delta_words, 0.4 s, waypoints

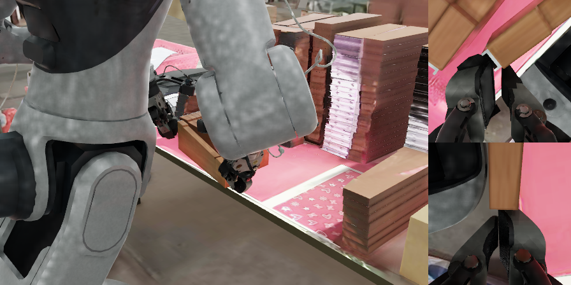R 38 461 857, -21 91 36, 86 0 51, 0. L -116 439 1097, 41 91 -5, -12 0 -99, 0. Camera 478, 0 39 92, 100 0 0

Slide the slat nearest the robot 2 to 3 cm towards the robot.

R left 5 up 8 away 6 tipaway 0 L right 2 up 8 near 6 cw 1 tipright 1
